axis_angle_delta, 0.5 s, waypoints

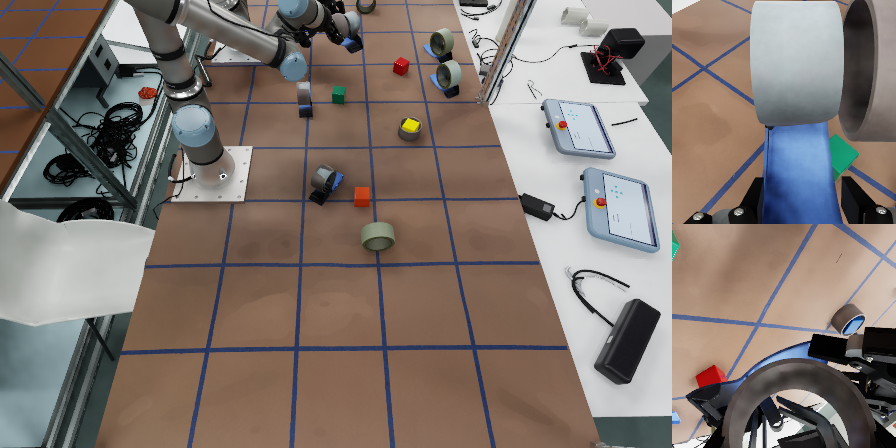R 430 69 267, 40 67 -63, -51 73 45, 81. L 434 142 207, 40 -56 -72, -79 -62 4, 54. Camera 430 -1154 989, -1 50 -86, 100 0 -1

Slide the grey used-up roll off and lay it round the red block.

right position: 2.9 -6.6 7.5; rotation: 0.30 0.92 -0.24 2.2; gripper: 4.0
left position: 0.0 0.0 0.0; gripper: 1.4
